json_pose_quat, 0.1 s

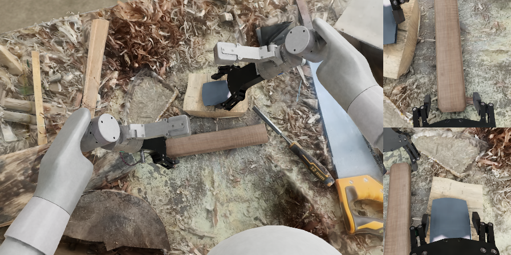R 498 -81 64, 1 69 -72, 99 -9 -7, 71. L 394 60 24, -2 -57 -82, -100 4 0, 71. Camera 118 67 1164, 26 -5 -96, -20 -98 0
{"right": {"position": [0.498, -0.081, 0.064], "rotation": [0.275, -0.692, -0.617, -0.255], "gripper": 0.071}, "left": {"position": [0.394, 0.060, 0.024], "rotation": [0.217, 0.660, -0.688, 0.209], "gripper": 0.071}}

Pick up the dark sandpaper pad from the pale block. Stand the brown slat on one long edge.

{"right": {"rotation": [0.275, -0.692, -0.618, -0.255], "gripper": 0.031}, "left": {"rotation": [0.218, 0.660, -0.688, 0.210], "gripper": 0.031}}
